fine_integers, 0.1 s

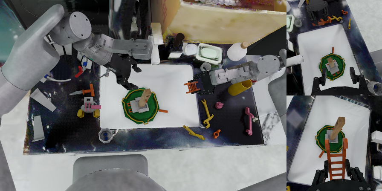R 407 -307 150, -2 68 -73, 94 27 22, 36. L 399 -69 252, -15 -67 -73, -98 21 1, 53. Camera 138 10 881, 30 -15 -94, -5 -99 15
40745,-30657,15034,-14691,-21208,-8124,3613,39851,-6870,25216,15668,-19284,6117,5299

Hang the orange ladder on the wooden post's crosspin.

39524,-27183,16413,-14382,-18836,-9923,0,39714,-8392,24455,15617,-19309,6077,5381
